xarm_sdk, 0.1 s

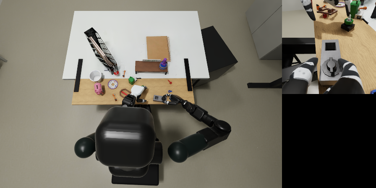R 369 -207 46, 10 86 -49, 99 -13 -3, 36, tips 8 43 211, 14 93 203, -3 55 138, -25 64 135, -47 75 136. L 397 -69 63, 6 -68 -73, 100 -2 9, 90, tips 2 21 171, 12 155 184, 25 88 133, 47 96 126, 69 107 120. Camera 31 -35 1120, 32 0 -95, 4 -100 1
right.set_servo_cartesian([368.5, -206.9, 45.6, -176.8, -60.3, 80.0])
right.set_gripper_position(317)
right.move_thumb(8.4, 42.8, 210.9)
right.move_index(14.1, 93.2, 203.1)
right.move_middle(-2.5, 54.6, 137.7)
right.move_ring(-25.3, 63.6, 135.3)
right.move_little(-47.3, 75.0, 135.5)
left.set_servo_cartesian([397.3, -69.5, 63.3, 172.7, 42.5, 83.9])
left.set_gripper_position(804)
left.move_thumb(2.1, 21.4, 170.7)
left.move_index(11.9, 155.1, 183.5)
left.move_middle(25.2, 88.3, 133.3)
left.move_ring(47.0, 95.6, 126.1)
left.move_little(68.8, 106.5, 120.3)

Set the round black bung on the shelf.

right.set_servo_cartesian([369.0, -207.1, 45.0, -176.8, -60.3, 79.9])
right.set_gripper_position(330)
right.move_thumb(8.3, 43.6, 210.9)
right.move_index(14.0, 92.7, 203.0)
left.set_gripper_position(847)
left.move_thumb(2.2, 21.9, 171.3)
left.move_index(12.1, 154.6, 183.7)
